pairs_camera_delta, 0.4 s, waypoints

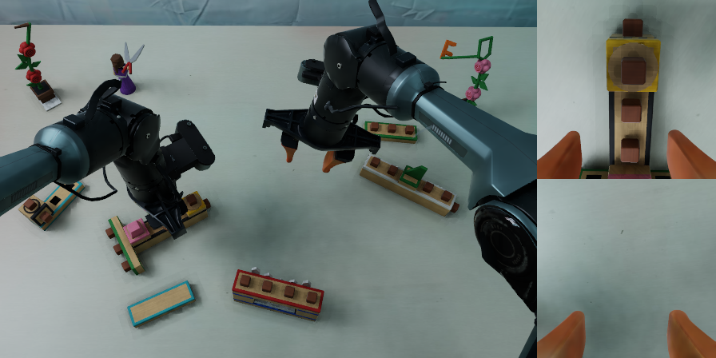R 63 -34 697, -16 46 87, 97 23 6, 53. L -161 42 698, -1 46 89, 53 76 -38, 54. Camera 706, 2 -48 -88

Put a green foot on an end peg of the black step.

R: position x=+32 y=-29 z=+26 rotation rx=-3.3 ry=+7.4 rz=+18.1 grip=+1 | L: position x=-2 y=+8 z=+3 rotation rx=-1.8 ry=-0.8 rz=+0.3 grip=-1
